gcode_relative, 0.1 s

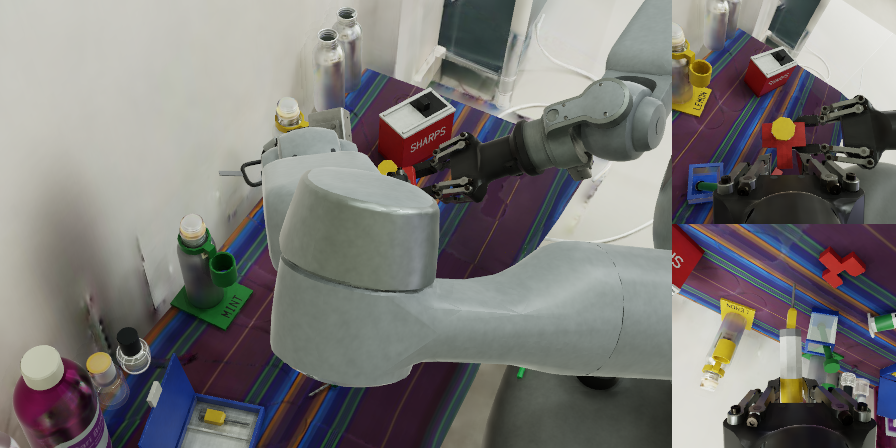R 418 -59 169, 79 27 -56, -46 85 -24, 25. L 413 -19 195, -5 -64 -76, -86 -36 35, 29. Camera 141 676 1068, 29 -55 -78, -89 -46 0

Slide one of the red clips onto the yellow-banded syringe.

T1 G91 G1 X0.0 Y0.0 Z0.0 A0.0 B0.0 C0.0 S0.0
T2 G91 G1 X-0.3 Y1.0 Z1.7 A0.0 B0.0 C0.0 S29.8
